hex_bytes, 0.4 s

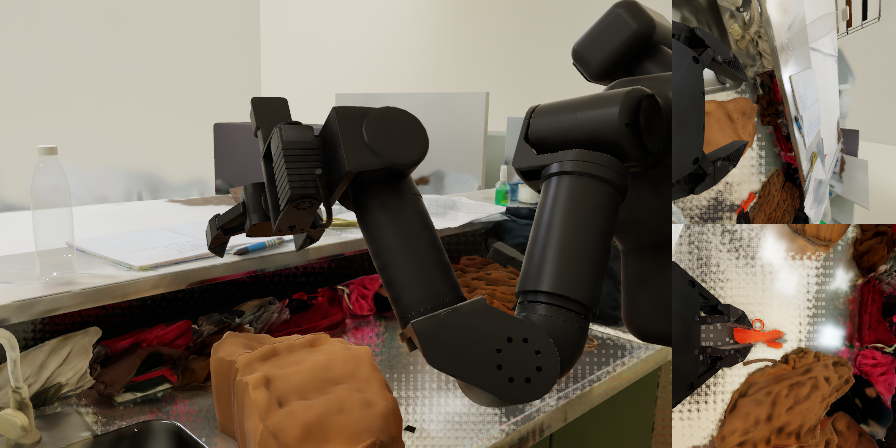R 334 499 1188, -38 89 26, 58 0 82, 32. L -112 209 875, -28 58 77, 94 0 34, 103. Camera 520, 0 19 98, 100 -1 0

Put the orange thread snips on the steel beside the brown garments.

7E9801809800800800940800800800800800800000
